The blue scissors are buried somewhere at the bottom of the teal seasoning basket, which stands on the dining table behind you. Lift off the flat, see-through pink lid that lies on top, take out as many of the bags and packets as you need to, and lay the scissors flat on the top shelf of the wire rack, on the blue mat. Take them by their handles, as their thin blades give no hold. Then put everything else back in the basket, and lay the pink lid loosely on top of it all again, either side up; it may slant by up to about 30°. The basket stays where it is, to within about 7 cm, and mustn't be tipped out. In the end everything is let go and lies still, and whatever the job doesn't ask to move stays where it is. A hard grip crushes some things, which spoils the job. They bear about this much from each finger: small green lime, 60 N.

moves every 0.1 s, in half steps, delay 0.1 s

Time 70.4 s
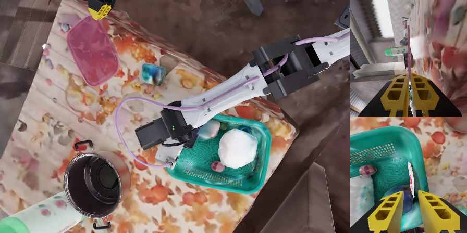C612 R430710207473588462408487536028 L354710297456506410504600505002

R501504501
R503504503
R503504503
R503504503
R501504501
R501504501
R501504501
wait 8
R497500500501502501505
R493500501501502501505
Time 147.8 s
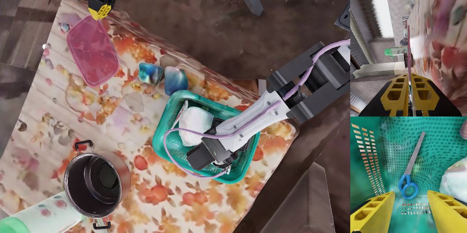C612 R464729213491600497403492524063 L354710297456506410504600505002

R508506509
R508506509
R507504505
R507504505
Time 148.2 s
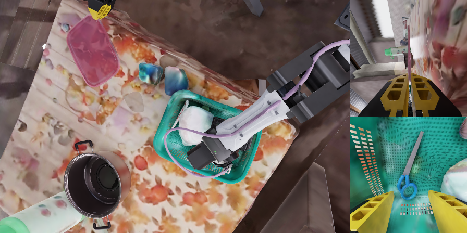C612 R465729213491600497403492523066 L354710297456506410504600505002

R504502504
R503502503
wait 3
R500500503
R499500501501502499507
R499500501501502499507
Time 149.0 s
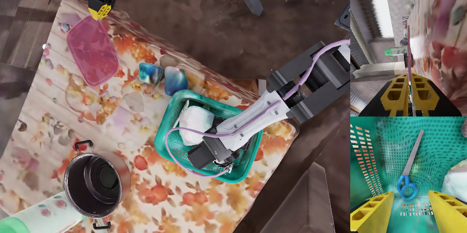C612 R465729214492600498403493523067 L354710297456506410504600505002

R497500500500500500510
R493500498500500500507
R492500497499500501510
R490498495499500501507
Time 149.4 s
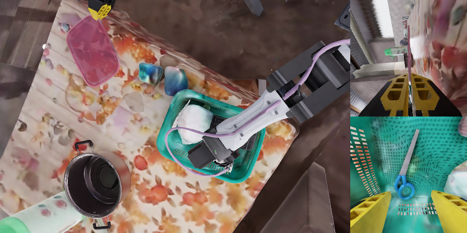C612 R466729214493600499403494523079 L354710297456506410504600505002

R489500494499500501510
R490502495499500501507
R490504495499500501508
R492508494499500501505
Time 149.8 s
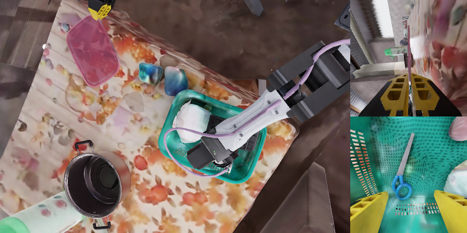C612 R465728214493600499403494523089 L354710297456506410504600505002

R493508495
R495508494
R500508494497498500489
R503508495499496499489
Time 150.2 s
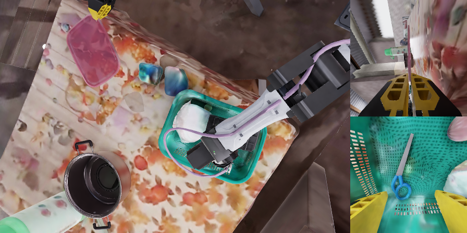C612 R465728214493600499403494523089 L354710297456506410504600505002

R507506493499494499480
R510502493497492500486
R510498493496492501484
R510498493496492501490
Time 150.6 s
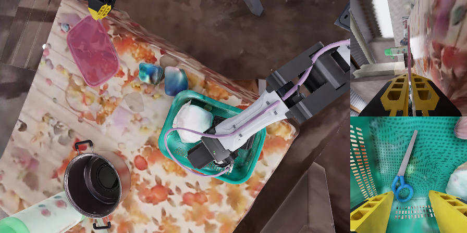C612 R467730215496600500402496521063 L354710297456506410504600505002

R508494491494494503492
R502488487494494505500
R499488487494496505500
R498486486494496505500
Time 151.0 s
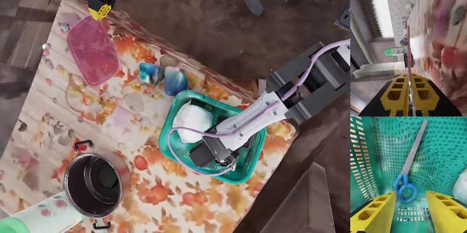C612 R468731215498600500402498520056 L354710297456506410504600505002

R498486486494496505500
R496486487494496505500
R496486487494496505500
R495486491495498507500
R497486494497500505500
